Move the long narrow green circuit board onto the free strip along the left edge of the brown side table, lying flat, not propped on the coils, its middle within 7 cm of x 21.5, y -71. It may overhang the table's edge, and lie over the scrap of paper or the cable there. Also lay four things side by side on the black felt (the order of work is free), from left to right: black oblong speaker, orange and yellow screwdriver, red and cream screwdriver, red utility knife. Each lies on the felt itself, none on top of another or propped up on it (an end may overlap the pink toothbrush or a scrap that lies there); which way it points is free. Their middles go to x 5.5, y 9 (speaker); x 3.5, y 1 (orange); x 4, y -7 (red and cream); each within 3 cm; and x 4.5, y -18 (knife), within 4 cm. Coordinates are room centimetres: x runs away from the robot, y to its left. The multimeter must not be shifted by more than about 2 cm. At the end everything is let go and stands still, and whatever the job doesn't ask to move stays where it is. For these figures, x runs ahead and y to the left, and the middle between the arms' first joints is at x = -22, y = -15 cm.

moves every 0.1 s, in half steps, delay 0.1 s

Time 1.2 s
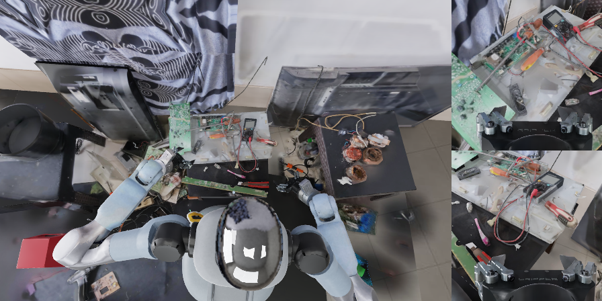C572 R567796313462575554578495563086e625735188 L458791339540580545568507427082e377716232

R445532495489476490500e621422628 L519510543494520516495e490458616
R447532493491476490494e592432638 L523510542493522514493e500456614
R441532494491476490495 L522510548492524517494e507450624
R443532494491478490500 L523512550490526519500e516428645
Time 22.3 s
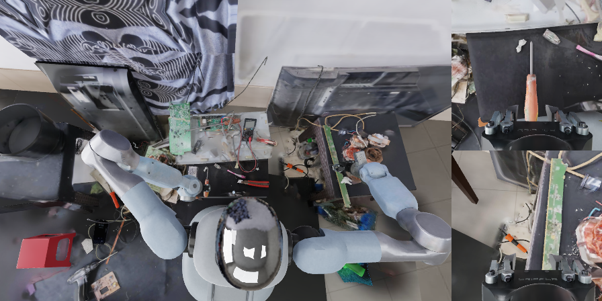C572 R649816333489592537595498531054e652686237 L474817299516598513599485492046e403678305

R421486491503478503500 L491480529504504501500
R450490496502486501500 L495486522
R449494492500486502500 L495488528504504501500
R437494487500480498500 L491486537504506501500
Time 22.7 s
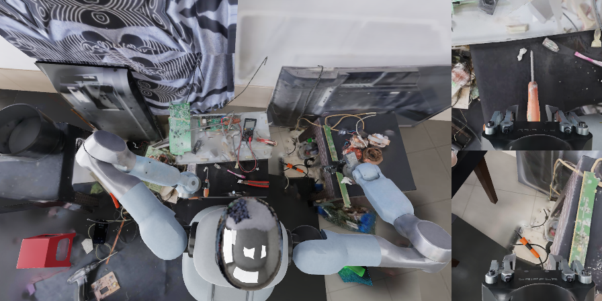C572 R637815331484592536590499543054e653689232 L473815302516598513598486489046e402675302

R423494482500476500500e500514485 L487484549506504500500
R451494492500486502500 L492490535
R454498491498486499500 L492490533504502501500
R442502484497480495500 L489488540504506501500
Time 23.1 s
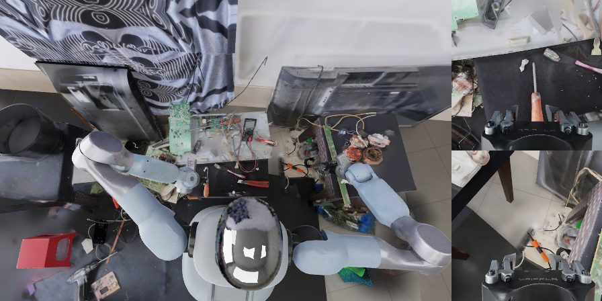C572 R626814328481592533584498554054e653689232 L471813308516598515598486486046e401672301

R429502479497476495500e499488521 L487486549507506502500e487490483
R427506473495474495500e499486529 L486488549507506502500e487494483
R426504477495474495500 L488490550506506500500
R429504479496474493500 L488490550508504500500
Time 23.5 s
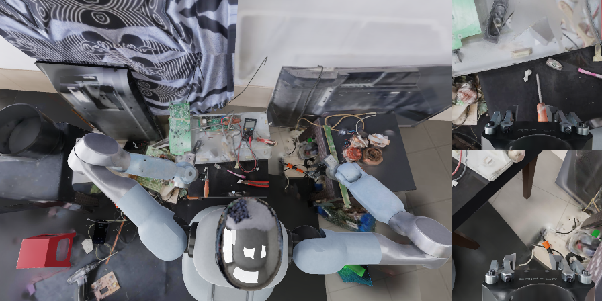C572 R612815324480594527573496568054e652685239 L469811316516597517597488480046e399670298

R428506477496474493500 L485492547507504502500
R426506475494474493500 L485492545505506503500
R428504477495474495500 L484492550507506502500
R430504474495474495500 L483494548507506502505e494498491
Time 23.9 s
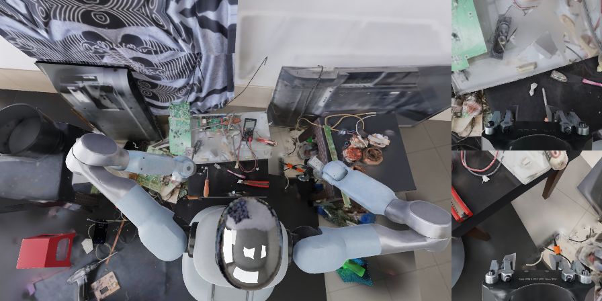C572 R598816320480596520559495580054e650680251 L467810323515597519596490476046e399668298

R430506474494474493500 L483496546506506500505e492500492
R430506476494474493500 L485496547506504500500
R430506476494474493500 L481498546507506502500
R430506474494474493500 L483498548507508502500
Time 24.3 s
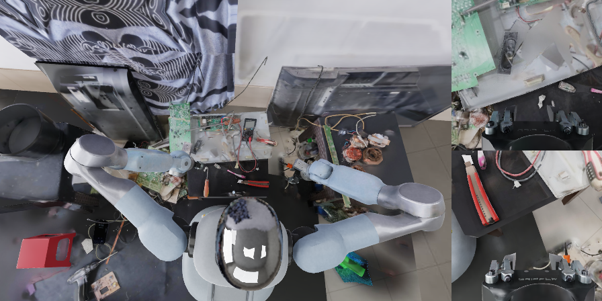C572 R584817315483598513544495590054e644676266 L464810331516596522595491470050e399668297

R430504474494474493500e452478588 L481498546505506503500
R430504474494476493500e444476590 L483496548505506503505e495502497
R432506476496474493500 L483496548506506500505e493504496
R438506476497476495500 L486500543506504499500
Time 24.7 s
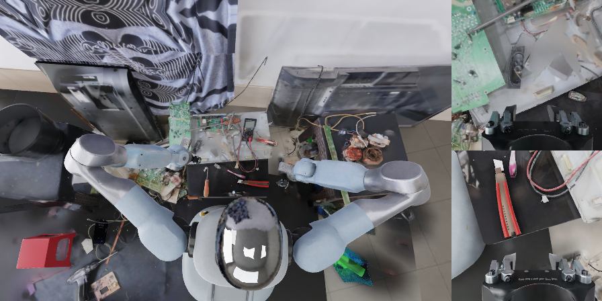C572 R570818311486599507526496596054e635673282 L461810340516596524593493465054e399668297

R459504484497486497500e450482556 L485502524
R468502487497490497500e446476555 L488502519502502501500
R471502491497488497500 L492502518
R471500491497488497500 L490502519502502501500
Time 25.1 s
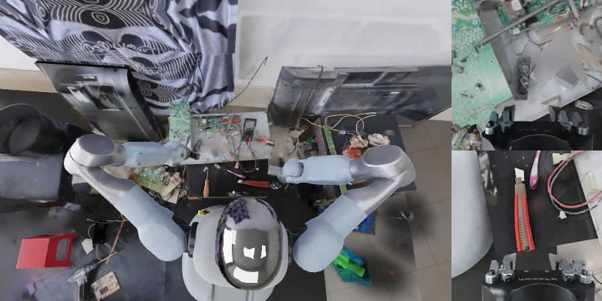C572 R562819308488599504517498599054e625671293 L459810344516595526593494464055e399668297

R475502492498490499500e450482539 L492502517
R478502493498492499500e446476538 L495502512500502502500
R489500499499494496500 L494500510
R490500501 L496500509e495504497
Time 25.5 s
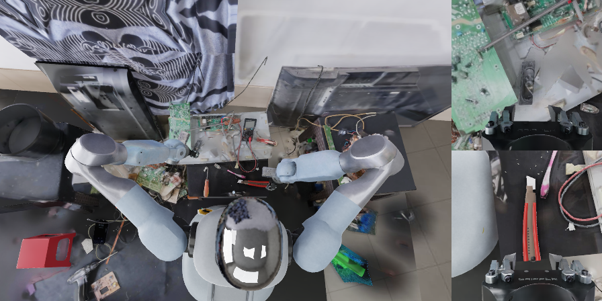C572 R558819306489599501511500599054e616668300 L457811346515595526593496462055e399668297

R490500501502496500500e462484520 L498500509502502500500e495506497
R489500497500494498500e453478524 L498500509
R493500498 L496500507
R492500500500496498500 L494500508500502502500
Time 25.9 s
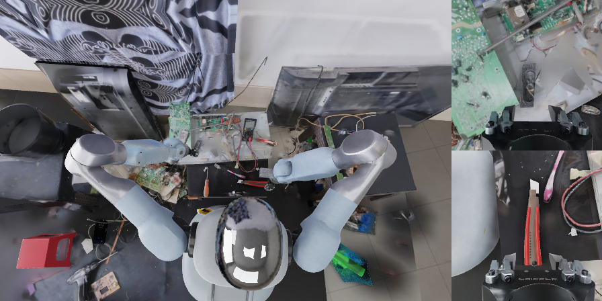C572 R556819306490600501508500600054e610666303 L457811348516595527592496461055e399669297

R494500501e478490510 L497500505
Re483490506
R503500503
R503500503
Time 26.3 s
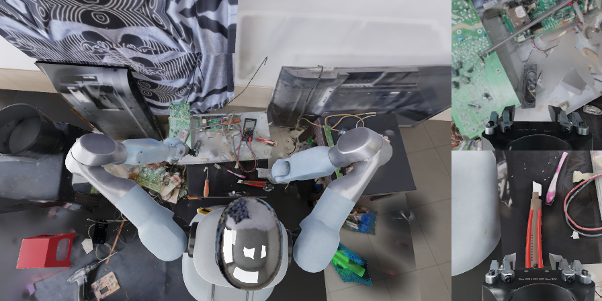C572 R555819305490600501507500600054e608665305 L457811348515595527592496460055e399668297

hold
hold
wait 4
R490508502 L506504515
R478518503 L511508528500502500500
